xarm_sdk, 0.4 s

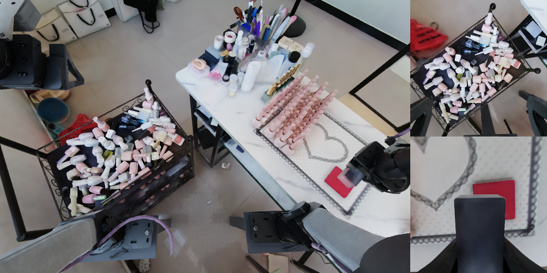R 131 -420 222, 11 -16 -98, -83 -57 0, 36. L 274 272 416, 44 -1 -90, -1 -100 1, 90. Camera 41 5 665, 41 -4 -91, -4 -100 3
right.set_servo_cartesian([130.7, -419.7, 222.5, -179.8, -11.1, -55.6])
right.set_gripper_position(341)
left.set_servo_cartesian([274.2, 271.9, 415.6, 179.2, -25.9, -0.1])
left.set_gripper_position(850)

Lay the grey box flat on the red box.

right.set_servo_cartesian([123.9, -452.5, 182.4, -178.3, -14.8, -51.1])
right.set_gripper_position(0)
left.set_servo_cartesian([274.2, 271.8, 415.7, 179.2, -25.9, -0.2])
